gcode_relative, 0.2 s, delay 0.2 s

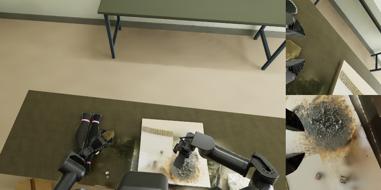R 317 -235 135, 0 -1 -100, 46 89 0, 45. L 430 225 136, 67 -43 -60, -70 -63 -34, 49. Camera 27 4 1374, 50 0 -87, 0 -100 1

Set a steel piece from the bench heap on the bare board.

T1 G91 G1 X-0.3 Y-1.3 Z-0.7 A0.0 B0.0 C0.0 S45.7
T2 G91 G1 X-18.7 Y-0.2 Z-3.2 A2.7 B1.5 C-3.4 S34.3
